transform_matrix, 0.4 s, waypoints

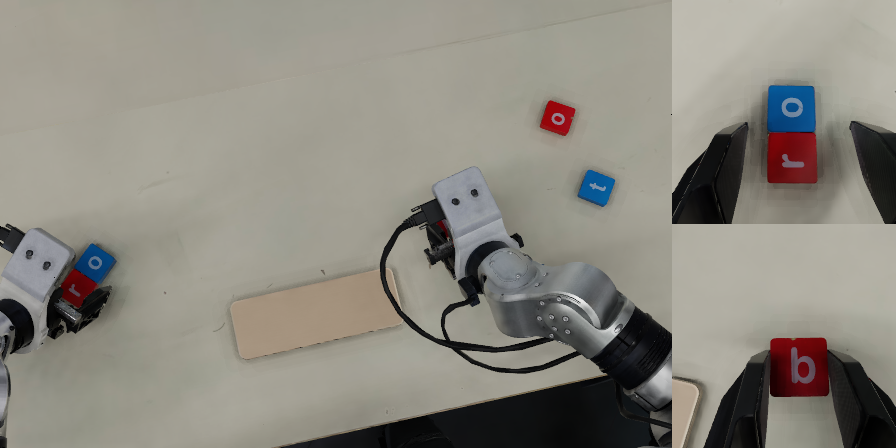R 323 -165 50, 64 16 -75, 24 -97 0, 31. L 349 221 35, 46 -49 -75, -71 -70 2, 59. Camera 108 0 1013, 24 -5 -97, -21 -98 0
right matrix: 0.726 0.237 0.645 0.323 0.180 -0.971 0.155 -0.165 0.663 0.003 -0.748 0.050; gripper: 0.031
left matrix: 0.532 -0.714 0.455 0.349 -0.524 -0.700 -0.486 0.221 0.666 0.020 -0.746 0.035; gripper: 0.059

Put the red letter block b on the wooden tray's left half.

right matrix: 0.590 0.613 0.525 0.265 0.461 -0.790 0.404 -0.011 0.662 0.004 -0.749 0.051; gripper: 0.018
left matrix: 0.533 -0.714 0.455 0.349 -0.524 -0.700 -0.485 0.221 0.665 0.020 -0.747 0.035; gripper: 0.058
